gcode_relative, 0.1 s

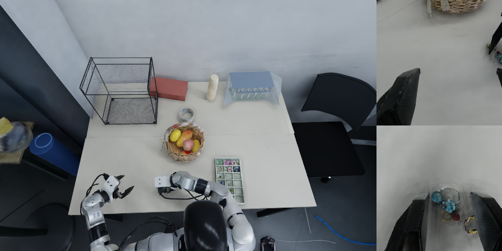R 244 157 16, -5 57 -82, 100 8 -1, 33. L 249 304 144, 61 -61 -50, -70 -71 1, 63. Camera 23 56 1056, 48 -3 -88, -4 -100 1

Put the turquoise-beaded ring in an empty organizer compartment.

T1 G91 G1 X-0.3 Y-0.5 Z0.3 A0.0 B0.0 C0.0 S33.1
T2 G91 G1 X0.0 Y0.0 Z0.0 A0.0 B0.0 C0.0 S63.9
